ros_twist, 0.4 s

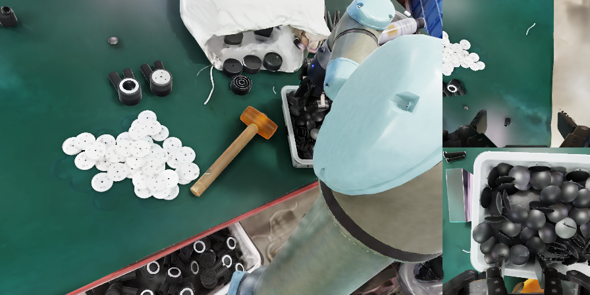R 518 -435 100, 12 2 -99, -98 15 -11, 41. L 372 322 447, 51 0 -86, -2 100 -1, 87. Camera 82 7 781, 44 -26 -86, -28 -95 14

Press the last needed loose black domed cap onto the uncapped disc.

right_twist: {linear: {x: 0.008, y: 0.004, z: -0.048}, angular: {x: 0.00, y: 0.00, z: 0.00}}
right_gripper: {position: 0.041}
left_twist: {linear: {x: 0.000, y: 0.000, z: 0.000}, angular: {x: 0.00, y: 0.00, z: 0.00}}
left_gripper: {position: 0.087}
